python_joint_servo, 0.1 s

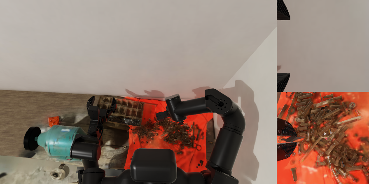R joints -116 -25 140 -114 -53 58 37, 381 -250 67, -7 -32 -94, 98 14 -11, 12. L joints 0 10 12 -158 24 77 2, 481 228 299, 96 -14 -25, -14 -99 1, 105. Camera 16 56 1249, 45 -2 -89, -5 -100 0
right.servo_j([-2.031, -0.442, 2.435, -1.995, -0.925, 1.017, 0.640])
right.gripper.move(0.012)
left.servo_j([-0.002, 0.166, 0.214, -2.756, 0.413, 1.352, 0.028])
left.gripper.move(0.105)

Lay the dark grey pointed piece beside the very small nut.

right.servo_j([-2.047, -0.465, 2.487, -1.965, -0.872, 0.960, 0.671])
right.gripper.move(0.000)
